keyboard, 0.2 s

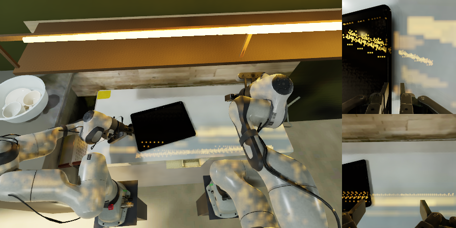R 325 748 544, -4 88 48, 100 2 6, 88. L -271 1123 537, 45 88 13, -84 47 -27, 22. Camera 1152, 0 85 52, 100 0 0

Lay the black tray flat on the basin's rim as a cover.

L> d3 f5 w1
